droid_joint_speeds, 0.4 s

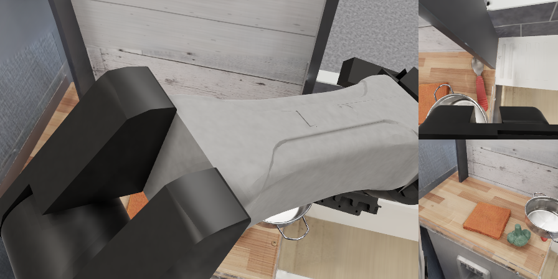R joints -46 101 76 -56 -34 -43, 277 -182 97, 50 29 -82, 9 -95 -29, 3. Camera -12 -128 603, 55 14 -82, 25 -97 0

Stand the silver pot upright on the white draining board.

[-0.05, 1.01, 1.20, -0.02, 0.06, 0.28, 1.00]
